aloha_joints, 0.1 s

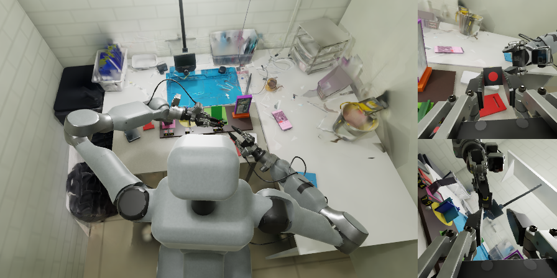R joints -76 28 11 113 -16 34 16, 422 -107 177, 60 76 22, 29 -47 84, 36. L joints 143 45 -89 -92 -97 -2 49, 453 -51 179, -8 -96 -28, -95 -1 33, 23. Camera -187 -14 1140, 50 1 -87, 4 -100 1
[2.497, 0.788, -1.546, -1.606, -1.689, -0.028, 0.849, 0.23, -1.332, 0.488, 0.197, 1.980, -0.280, 0.596, 0.283, 0.36]

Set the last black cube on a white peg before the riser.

[2.395, 0.790, -1.498, -1.600, -1.590, 0.099, 0.830, 0.00, -1.339, 0.466, 0.186, 1.981, -0.284, 0.599, 0.309, 0.37]
